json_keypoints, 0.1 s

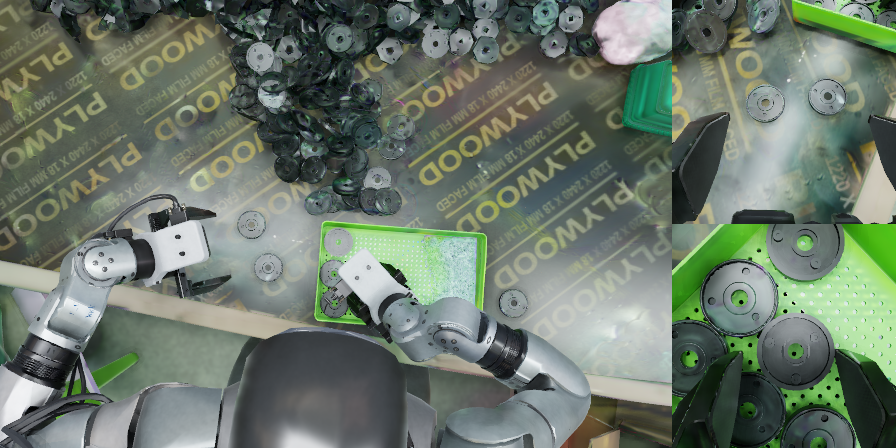R 157 -39 27, 33 36 -87, 73 -68 0, 50. L 178 171 105, 25 -66 -71, -94 -35 0, 81. Camera 147 18 878, 10 0 -99, 11 -99 2
{"right": {"points": [116.8, -81.5, 132.0, 131.0, -14.6, 27.3, 182.3, -62.5, 27.2]}, "left": {"points": [148.1, 250.1, 190.1, 130.5, 153.5, 104.7, 224.9, 189.1, 104.6]}}

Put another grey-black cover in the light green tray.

{"right": {"points": [117.0, -82.9, 156.4, 131.1, -16.0, 52.0, 181.8, -63.0, 51.6]}, "left": {"points": [148.0, 284.2, 214.5, 137.3, 185.9, 129.6, 229.8, 228.3, 129.8]}}
